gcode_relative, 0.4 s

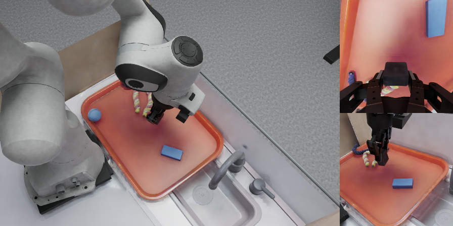R 262 8 77, -12 22 -97, -86 -51 -1, 40. Camera 74 -398 845, 25 43 -87, 87 -49 0

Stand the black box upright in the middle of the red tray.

G91 G1 X0.9 Y-0.1 Z-12.8 A-0.2 B-0.2 C0.1 S0.3
